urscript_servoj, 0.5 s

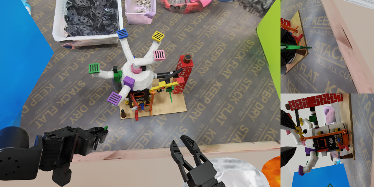R joints -44 -86 110 -148 147 32 50, 297 -126 176, 88 46 -10, -44 88 17, 34. L joints 72 101 66 -143 -58 -30 -36, 340 133 124, 43 -44 -79, 48 85 -21, 6. Camera 146 3 873, 42 0 -91, 0 -100 0
servoj([-0.7664, -1.4925, 1.9275, -2.5819, 2.5724, 0.5513, 0.8691]) # right
rq_move(164) # right
servoj([1.2606, 1.7602, 1.1437, -2.4924, -1.0046, -0.5280, -0.6352]) # left
rq_move(238) # left

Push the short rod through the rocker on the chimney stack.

rq_move(163) # right
servoj([1.2504, 1.8714, 1.0463, -2.5773, -1.2115, -0.2805, -0.5542]) # left
rq_move(255) # left
